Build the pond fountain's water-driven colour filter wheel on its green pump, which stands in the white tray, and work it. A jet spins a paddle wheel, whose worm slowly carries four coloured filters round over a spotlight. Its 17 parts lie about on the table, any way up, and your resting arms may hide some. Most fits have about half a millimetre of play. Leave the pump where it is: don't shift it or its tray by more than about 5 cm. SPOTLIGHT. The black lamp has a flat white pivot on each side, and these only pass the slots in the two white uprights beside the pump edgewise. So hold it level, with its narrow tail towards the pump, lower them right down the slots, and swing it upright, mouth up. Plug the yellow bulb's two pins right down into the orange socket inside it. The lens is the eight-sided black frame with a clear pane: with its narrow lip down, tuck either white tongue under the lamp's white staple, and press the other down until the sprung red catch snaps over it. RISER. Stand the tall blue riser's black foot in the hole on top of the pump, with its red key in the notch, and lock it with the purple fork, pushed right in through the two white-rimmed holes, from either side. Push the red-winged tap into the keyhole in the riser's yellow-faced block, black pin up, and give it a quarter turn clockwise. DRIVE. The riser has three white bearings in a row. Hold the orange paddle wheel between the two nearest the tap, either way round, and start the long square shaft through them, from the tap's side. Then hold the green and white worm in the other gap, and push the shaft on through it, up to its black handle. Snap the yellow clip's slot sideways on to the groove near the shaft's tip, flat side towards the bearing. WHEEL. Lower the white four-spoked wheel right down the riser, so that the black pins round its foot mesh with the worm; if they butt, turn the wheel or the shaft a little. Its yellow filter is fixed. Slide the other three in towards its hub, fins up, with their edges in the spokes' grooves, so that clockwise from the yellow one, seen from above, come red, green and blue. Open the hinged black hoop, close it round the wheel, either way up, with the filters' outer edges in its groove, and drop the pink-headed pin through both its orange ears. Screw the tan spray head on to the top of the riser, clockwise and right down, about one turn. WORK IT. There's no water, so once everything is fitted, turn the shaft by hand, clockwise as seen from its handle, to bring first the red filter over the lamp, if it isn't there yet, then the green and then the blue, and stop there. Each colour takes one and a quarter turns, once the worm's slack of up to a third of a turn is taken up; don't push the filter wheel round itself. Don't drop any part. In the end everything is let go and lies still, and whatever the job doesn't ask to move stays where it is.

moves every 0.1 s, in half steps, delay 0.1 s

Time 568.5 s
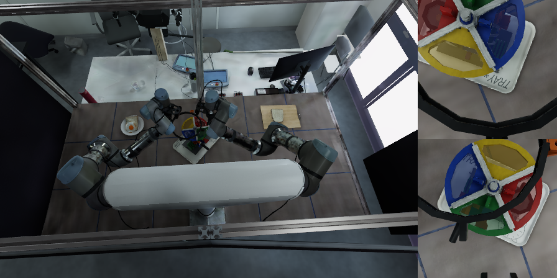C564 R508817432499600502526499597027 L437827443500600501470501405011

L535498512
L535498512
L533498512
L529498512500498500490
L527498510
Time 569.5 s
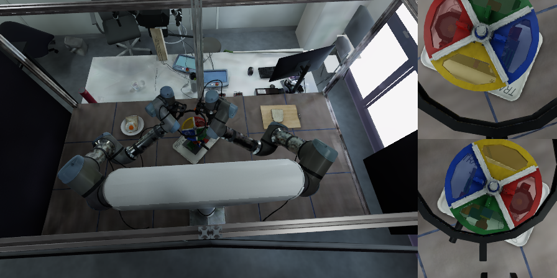C564 R508817432499600502526499597027 L444827446500600501472501404011

L518500505502498500490
L516500505
L514500505
L514498505
L514498503
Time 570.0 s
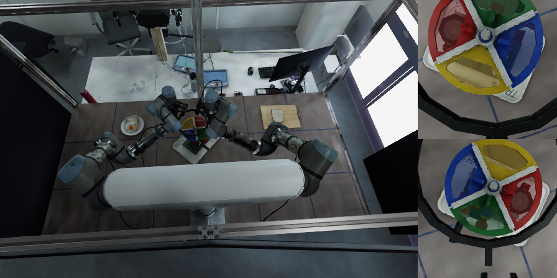C564 R508817432499600502526499597027 L446827447500600501473501404011

L514498503
L514498503
L514500503
L512500503
L512500503
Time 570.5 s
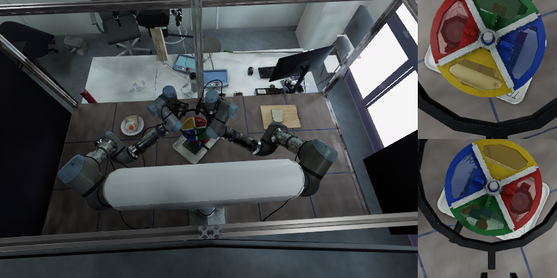C564 R508817432499600502526499597027 L447827448500600501473501404011

L512500503
L512498503
L512498503
L512498503
L510500503
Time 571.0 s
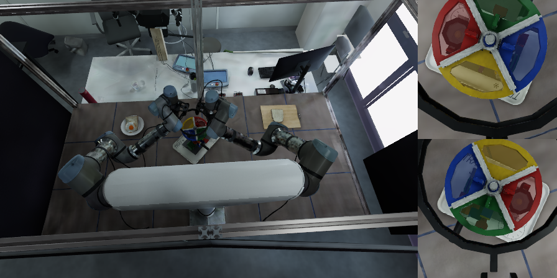C564 R508817432499600502526499597027 L448827448500600501473501404011

L510500503
L508500500
L506500500
L506498500
L506498500
L504498500
hold
